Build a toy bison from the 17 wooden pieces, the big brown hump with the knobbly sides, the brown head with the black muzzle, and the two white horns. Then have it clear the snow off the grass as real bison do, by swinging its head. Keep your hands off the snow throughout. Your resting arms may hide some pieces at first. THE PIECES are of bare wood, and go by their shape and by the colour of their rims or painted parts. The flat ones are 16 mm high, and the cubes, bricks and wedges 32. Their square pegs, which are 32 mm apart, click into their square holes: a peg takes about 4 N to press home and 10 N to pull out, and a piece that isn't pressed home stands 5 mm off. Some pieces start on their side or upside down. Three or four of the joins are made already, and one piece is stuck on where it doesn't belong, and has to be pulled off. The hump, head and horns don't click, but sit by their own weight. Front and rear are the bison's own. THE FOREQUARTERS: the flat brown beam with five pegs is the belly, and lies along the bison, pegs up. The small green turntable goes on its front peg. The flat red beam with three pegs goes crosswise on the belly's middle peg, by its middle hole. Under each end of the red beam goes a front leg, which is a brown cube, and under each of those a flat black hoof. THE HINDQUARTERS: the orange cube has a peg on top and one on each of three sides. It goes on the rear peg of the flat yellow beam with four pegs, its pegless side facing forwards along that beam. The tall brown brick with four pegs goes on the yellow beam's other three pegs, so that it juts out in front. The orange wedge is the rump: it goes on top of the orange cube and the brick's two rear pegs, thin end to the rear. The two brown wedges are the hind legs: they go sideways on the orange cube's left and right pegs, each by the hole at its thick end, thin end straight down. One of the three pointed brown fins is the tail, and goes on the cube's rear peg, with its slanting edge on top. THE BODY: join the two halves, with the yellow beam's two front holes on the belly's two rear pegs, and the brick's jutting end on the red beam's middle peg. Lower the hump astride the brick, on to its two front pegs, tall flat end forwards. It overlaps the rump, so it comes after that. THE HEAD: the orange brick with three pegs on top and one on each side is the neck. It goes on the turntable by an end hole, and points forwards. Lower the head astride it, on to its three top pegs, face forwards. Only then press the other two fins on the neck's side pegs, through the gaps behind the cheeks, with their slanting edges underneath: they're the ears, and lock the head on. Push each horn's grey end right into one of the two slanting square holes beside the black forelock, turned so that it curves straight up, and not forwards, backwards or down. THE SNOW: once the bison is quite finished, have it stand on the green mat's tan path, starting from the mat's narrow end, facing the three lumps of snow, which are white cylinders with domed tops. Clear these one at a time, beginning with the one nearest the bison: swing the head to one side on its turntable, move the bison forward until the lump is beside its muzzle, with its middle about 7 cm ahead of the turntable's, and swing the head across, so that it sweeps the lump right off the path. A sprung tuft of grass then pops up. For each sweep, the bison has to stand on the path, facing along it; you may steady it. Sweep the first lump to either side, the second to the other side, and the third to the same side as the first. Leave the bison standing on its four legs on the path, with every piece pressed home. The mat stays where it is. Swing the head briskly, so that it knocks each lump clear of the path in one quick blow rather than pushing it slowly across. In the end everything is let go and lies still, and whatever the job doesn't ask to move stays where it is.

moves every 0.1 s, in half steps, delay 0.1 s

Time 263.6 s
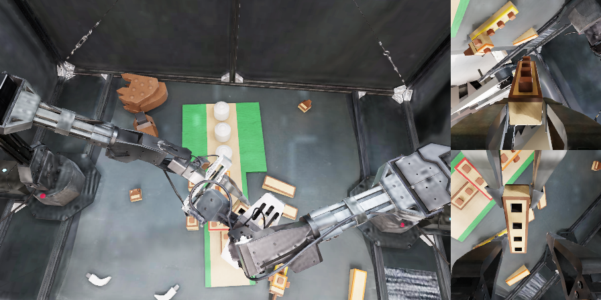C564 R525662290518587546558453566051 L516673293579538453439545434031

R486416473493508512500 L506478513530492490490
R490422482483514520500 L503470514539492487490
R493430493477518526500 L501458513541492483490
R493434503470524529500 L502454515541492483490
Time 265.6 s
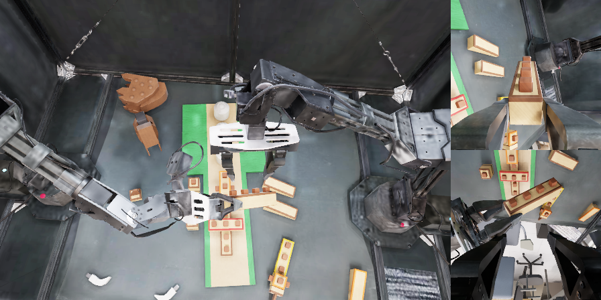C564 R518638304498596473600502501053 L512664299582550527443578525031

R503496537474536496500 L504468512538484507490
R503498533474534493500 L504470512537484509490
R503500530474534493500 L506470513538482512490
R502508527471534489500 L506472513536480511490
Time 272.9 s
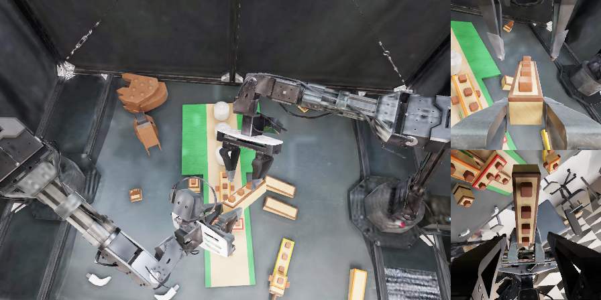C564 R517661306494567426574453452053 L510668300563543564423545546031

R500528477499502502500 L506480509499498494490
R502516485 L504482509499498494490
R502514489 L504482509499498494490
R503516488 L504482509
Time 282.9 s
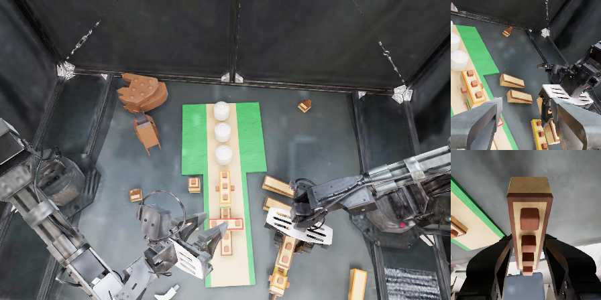C564 R547699278490596473594500465032 L500656289564540565425550544050

R501508498 L493512496
R501508498 L495508497
R501508498 L497506498
R501508498 L498504499
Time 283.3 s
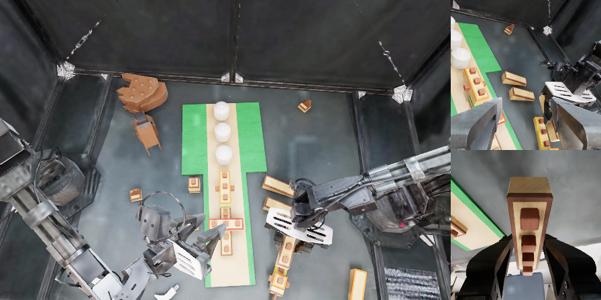C564 R547699278490596473594500465032 L499657289564542565424549543050

R498508499 L497506501
R500506500 L498504499
hold
hold
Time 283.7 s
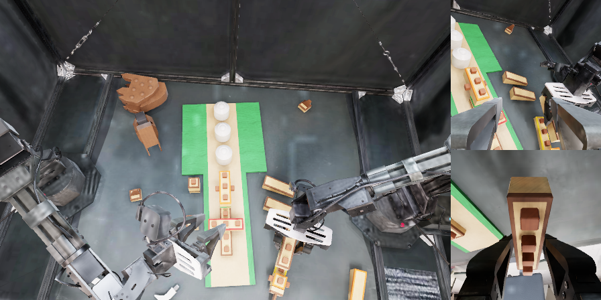C564 R547699277491596474594499465032 L499658289564542565424548543050

hold
R484500507
R475496510
R464492513
R468488513
R472488511501500506490
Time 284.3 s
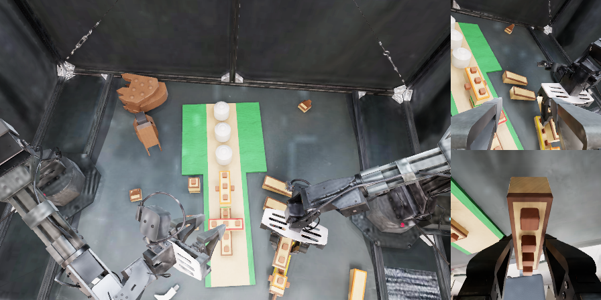C564 R545700278492596474594498465032 L499658289564542565424548544050

R472488511
R472490511
R471488513
R472488511
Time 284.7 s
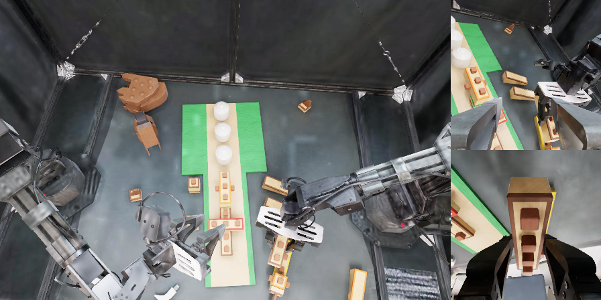C564 R542700279492596474594499465032 L499658289564542565424548544050

R472488511
R476488508
R481490507
R485490505
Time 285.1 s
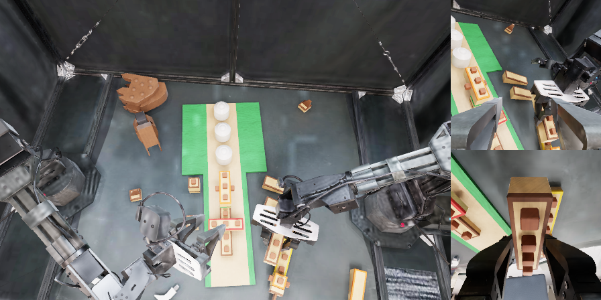C564 R539699280492596474594499465032 L499658289564542565424548544050

R487490506
R487488506
R487488506
R487488506
R487490506
R488490504
R491492504
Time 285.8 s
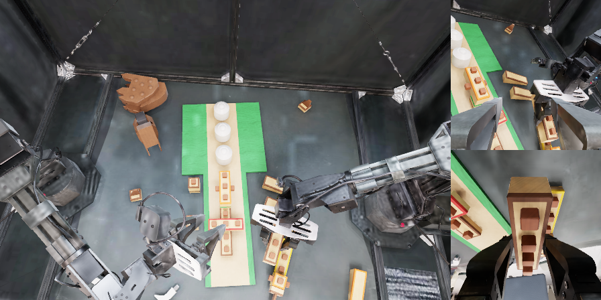C564 R539699280491596474594499465032 L499658289564542565424548544050

R491492504
R491492504
R491494504
R491494504
R493494503
R492494505
R491494504
R491494504
R492494502
R492494502
R491494504
R492494502
R491494504
R495494504
R496496502
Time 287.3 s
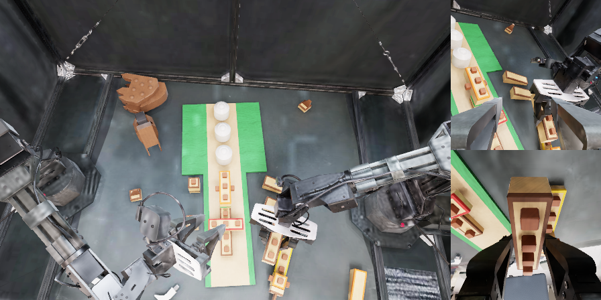C564 R538699280491596474594500465032 L499658289564542565424548544050

R496496502
R494496501
R496496502
R494496501
R494496501
R494496501
R494496501
R496496502
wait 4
R530482497
R561464493
R556478490
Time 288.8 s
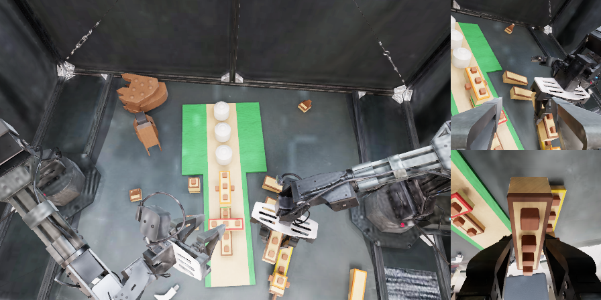C564 R540696281490596474594501465032 L499658289564542565424548544050

R537504486
R521520485
R516522486
R515522488
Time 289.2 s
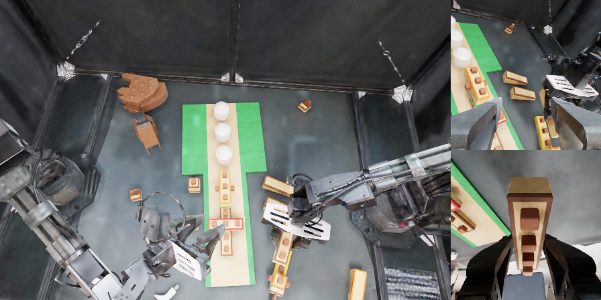C564 R544695279489596474594501465032 L499658289564542565424548544050

R514524490
R514526490
R516524489
R515518491
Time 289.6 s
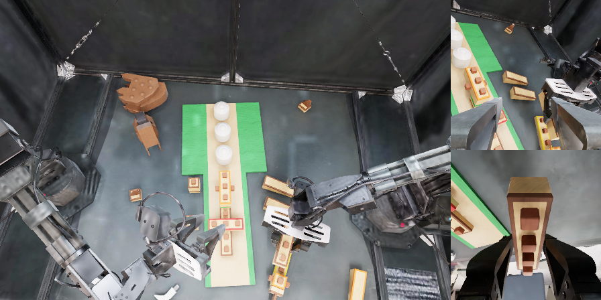C564 R545698278488596475594502465032 L499658289564542565424548544050

R513514494
R512512496
R512512496
R512512496
R512512496
R512510496
R512510496
R512510496
R512510496
R512510496
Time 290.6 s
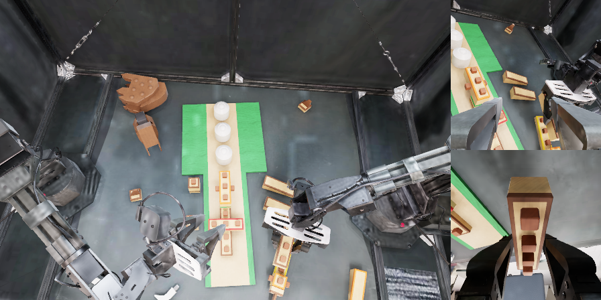C564 R545698278489596475594502465031 L499658289564542565424548544050

R509508496
R509508496
R509508496
R509508496
R509508496
R508506495
R507506497
R507506497
R507506497
R507506497
R507506497
R507506497
R506504499
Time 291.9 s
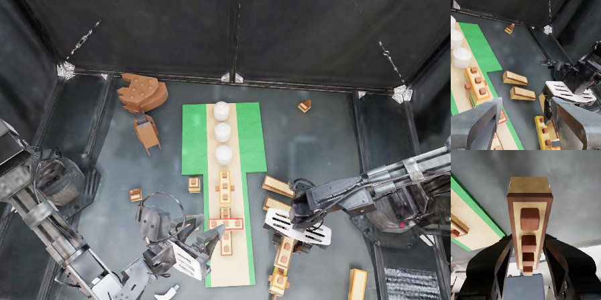C564 R546699278490596474594501465031 L499658289564542565424548544050

hold
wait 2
R503512495
R503522492
R503524492
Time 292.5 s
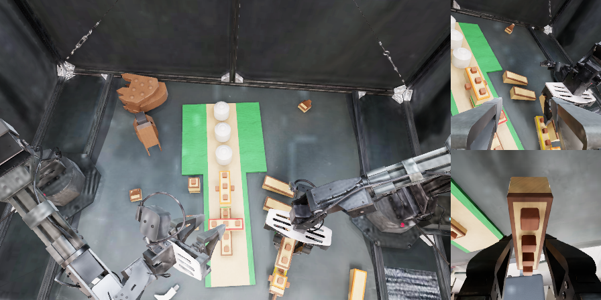C564 R546700277490596475594500465031 L499658289564542565424548544050

R503516495
R502514497
R502514497
R503516495
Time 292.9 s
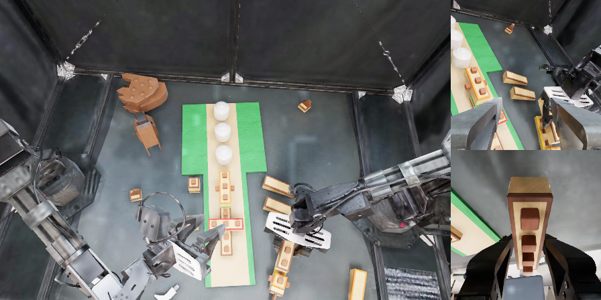C564 R547703276490596475594500465031 L499658289564542565424548544050

R503516495
R503516495
R502512497
R501506498
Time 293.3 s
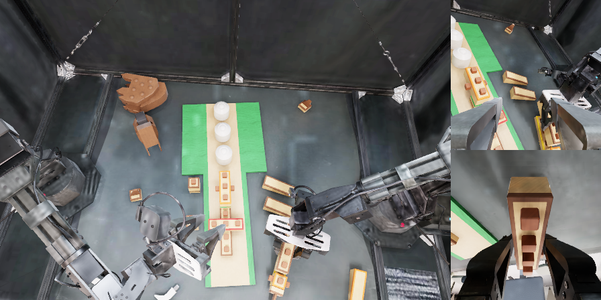C564 R547706275490596475593500464031 L499658289564542565424548544050

hold
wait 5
R501504498
R502510497
R503512495
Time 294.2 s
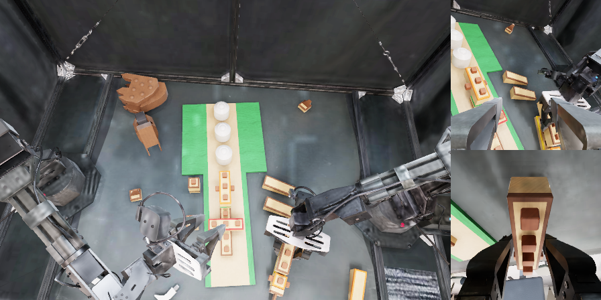C564 R547707275490596475593500464031 L499658289564542565424548544050

R500508496
R501504498
R500508500
R498512499
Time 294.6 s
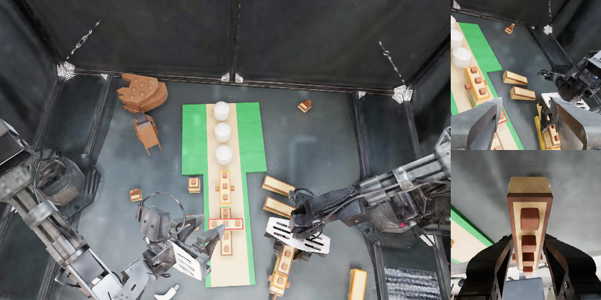C564 R548708275490596475593500464031 L499658289564542565424548544050

R500510500
R499506502
hold
hold
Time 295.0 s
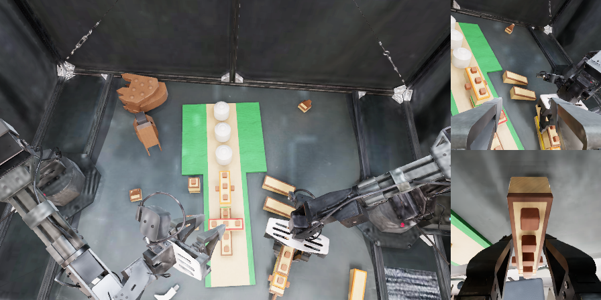C564 R548710274490596475594500465031 L499658289564542565424548544050

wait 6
R507508504503498499490
R514518508505496496490
R520526513507496493490
R521532515507494493490
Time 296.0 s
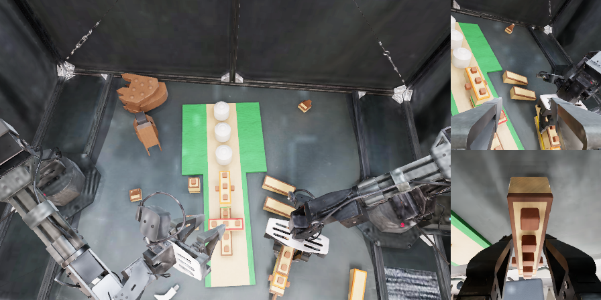C564 R548710274490596475594501465031 L499658289564542565424548544050

R524530515507496493490
R522528514507496493490
R520524513505496492490
R519520512505498492490
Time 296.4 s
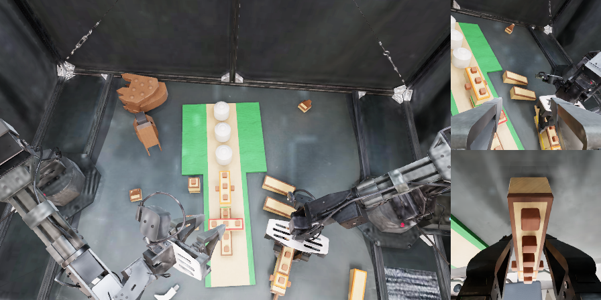C564 R548712275490596476594501466031 L499658289564542565424548544050

R519520512505498492490
R510510506502500497490
R501500498498502499490
R499498497
R496496495497504501490
R498498496
R498498496
hold
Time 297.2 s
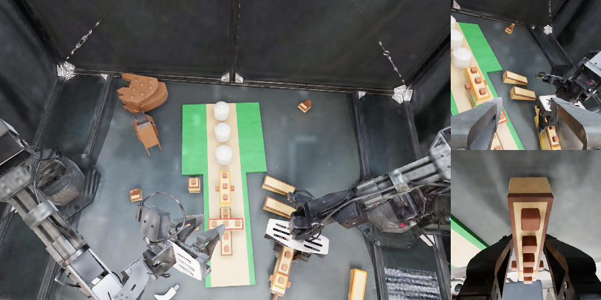C564 R548711275490596475594501466031 L499658289564542565424548544050

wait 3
R500500500498500499517
R500498500498500499517
R499500502501500498515
hold
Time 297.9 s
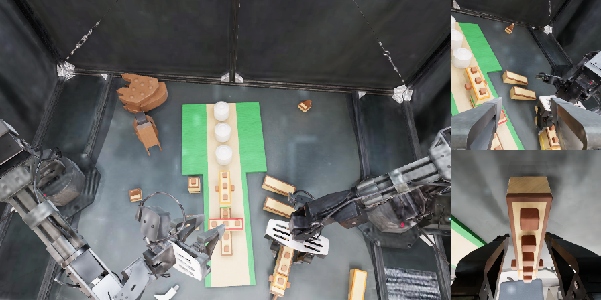C564 R548711274490596474594501465046 L499658289564542565424548544050

hold
hold
hold
R500468507
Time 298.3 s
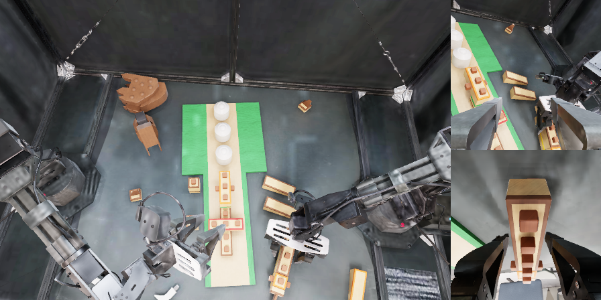C564 R548712274490596475594500465047 L499658289564542565424548544050

R503440514
R503416518
R501410522
R510416514500510504505
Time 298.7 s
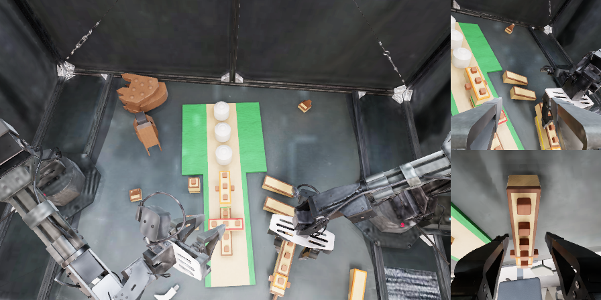C564 R550703276492597475594499466047 L499658289564542565424548544050

R520422506500518504505
R541444488502514504507
R557462472503506502500
R571480462504498500505
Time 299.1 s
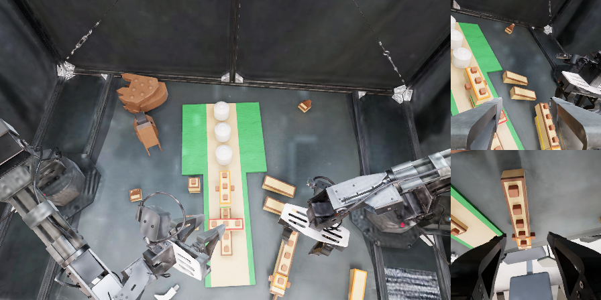C564 R554691277488597477590500456054 L499658289564542565424548544050

R574490461503494499500
R575498462504490498505
R575502462505488496500
R575506462507484497500
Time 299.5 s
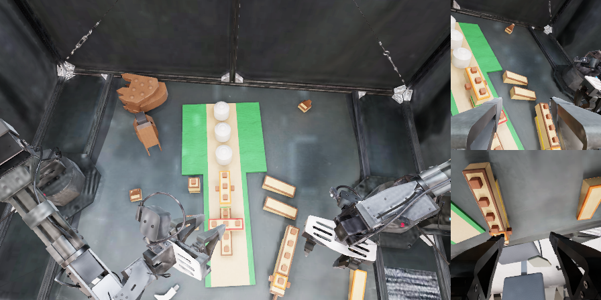C564 R565689271489597478591501458059 L499658289564542565424548544050

R575508462508484495500
R575512462508482495500
R574516464509482494500
R572518465513482494500
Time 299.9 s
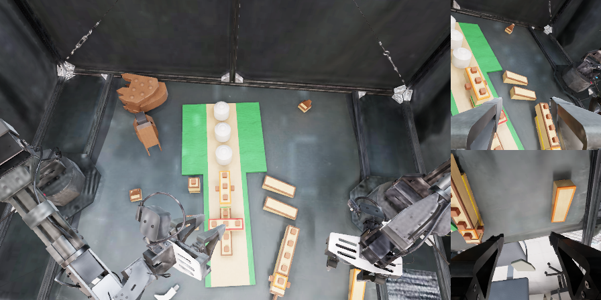C564 R579689263493598481594500466061 L499658289564542565424548544050

R570522468516484493500
R548520480512488496500
R538526484516496493500
R532532490520502494500
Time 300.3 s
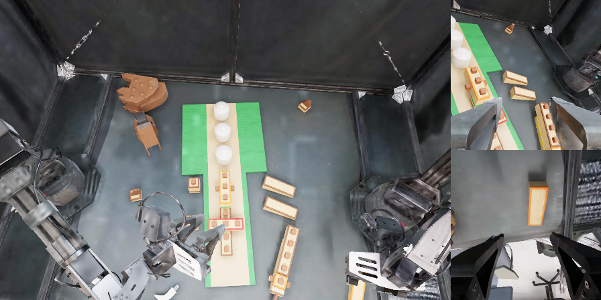C564 R588691258496599487597500474061 L499658289564542565424548544050

R532530487520502494500
R519526488514500497500
R505524492506498499500
R501522494
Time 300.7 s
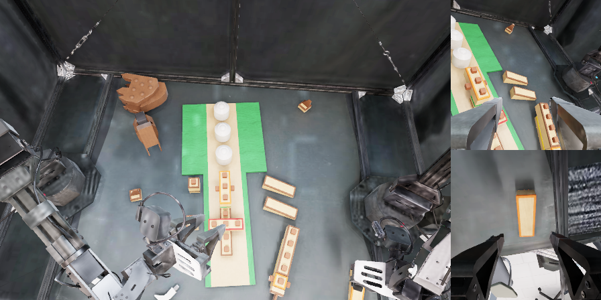C564 R593697256500600498596500472061 L499658289564542565424548544050

R501522498
R505524503
R506524506
R506524506
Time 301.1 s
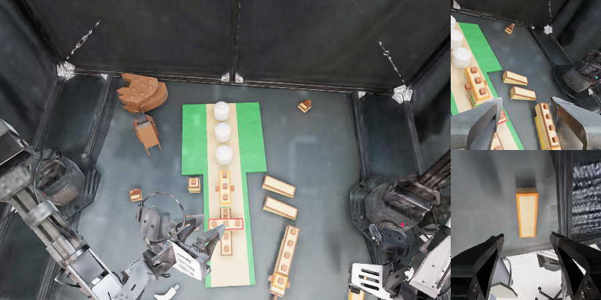C564 R593700255499600497596500472061 L499658289564542565424548544050

R507520504
R507514504
R506510506
R506508506
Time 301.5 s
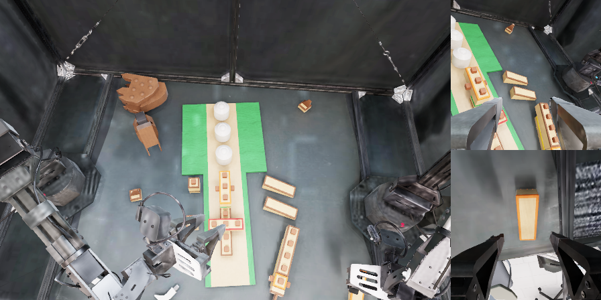C564 R593702255499600497596500472061 L499658289564542565424548544050

R506508506
R504508505
R506508506
R504504505
R505504503
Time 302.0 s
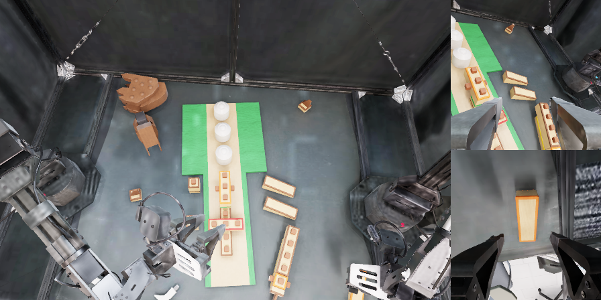C564 R593702255499600498596500472061 L499658289564542565424548544050

R504504505
R503504502
R505504503
R505504503
R505504503
R502504504
R502504504
R502504504
R503522502
R503536502
R502540501
R503526502
R502522501503498499500
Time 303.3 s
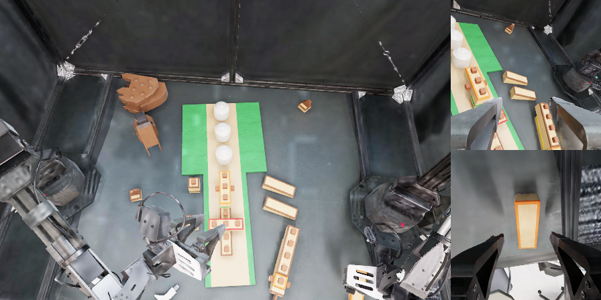C564 R593707255499600498596500472061 L499658289564542565424548544050

R503522502
R503522502
R503520502500496500500
R502518501
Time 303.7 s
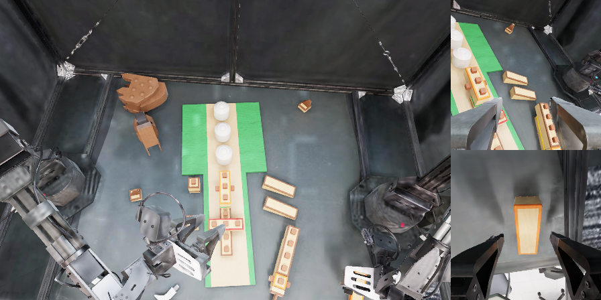C564 R593711255499600499596500472061 L499658289564542565424548544050

R503520502
R503518502
R503512502
R502506501
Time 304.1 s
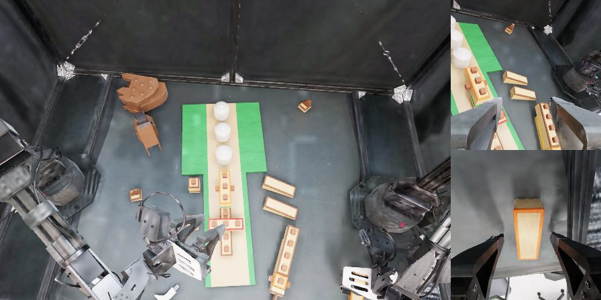C564 R593713255499600498596500473061 L499658289564542565424548544050

R503504502
R504504505
R502502504
R503502502
hold
R503502502
hold
R503502502
R503502502
R503502502
hold
R503502502
R502500504501498498460
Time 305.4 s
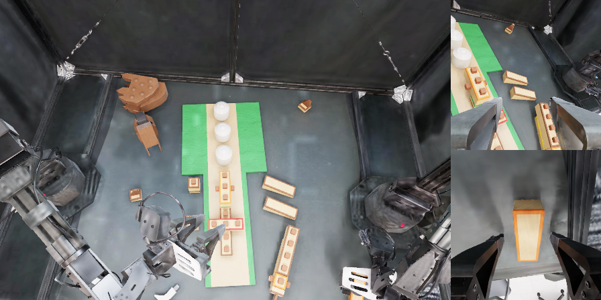C564 R593714255499600499596500473061 L499658289564542565424548544050

R502500501501498498460
R500500500500500500460
R500500500500500500470
R500500500500500500470
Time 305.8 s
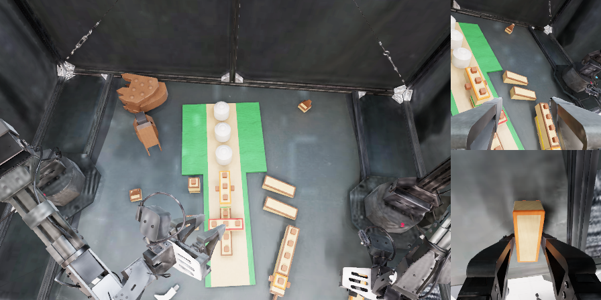C564 R593714255500600499597500474031 L499658289564542565424548544050

R500500500500500500470
R500470500
R499440502
R468412499499504502490
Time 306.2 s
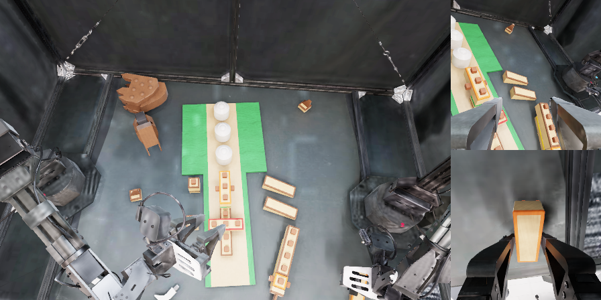C564 R594712256500600500597500474031 L499658289564542565424548544050

R436400497496506502490
R416410499496510502490
R411428503498510503490
R416440502498506503490
